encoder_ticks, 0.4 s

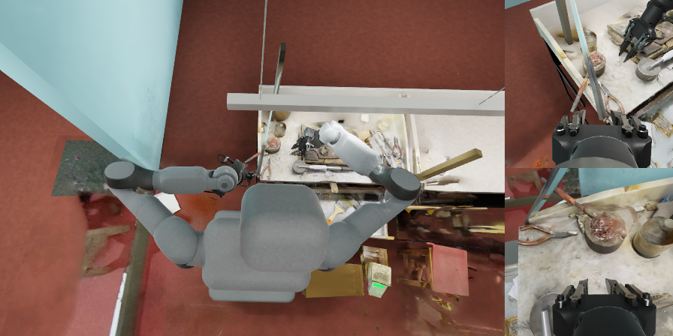R joints 15 34 -69 85 36 -26 -50, 508 -187 34, 7 41 -91, 98 -17 0, 33. L joints -15 -41 67 -133 -116 29 -62, 369 24 151, 47 -33 -82, -57 -82 0, 48. Camera -19 17 1312, 32 0 -95, 2 -100 1
2217,2437,1263,3015,2461,1754,1481,33,1882,1584,2812,533,730,2383,1348,48

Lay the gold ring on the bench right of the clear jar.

2208,2445,1262,3008,2463,1756,1491,33,1882,1584,2812,533,730,2383,1348,49
